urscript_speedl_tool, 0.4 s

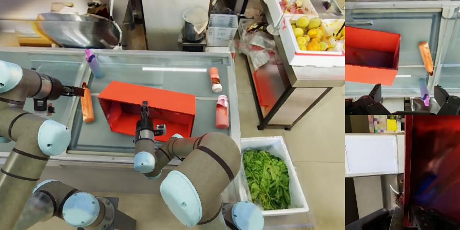R -130 779 540, -8 17 98, -6 98 -17, 10. L -387 617 480, 4 86 51, -100 1 7, 87. Camera 1056, 0 85 53, 100 0 0

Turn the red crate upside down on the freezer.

speedl(in_tool([0.008, -0.183, 0.072, 0.38, -0.17, -0.10]), a=5) # right
rq_move(255) # right
speedl(in_tool([0.000, 0.000, 0.000, 0.00, 0.00, 0.00]), a=5) # left
rq_move(0) # left
